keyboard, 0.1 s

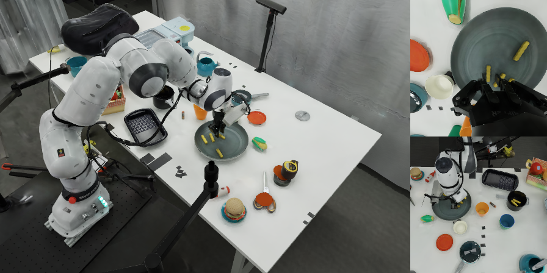R 67 1074 1012, 0 100 -1, -67 -1 -74, 34. Camera 1110, 0 74 68, 100 0 0

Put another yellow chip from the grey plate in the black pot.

> f2
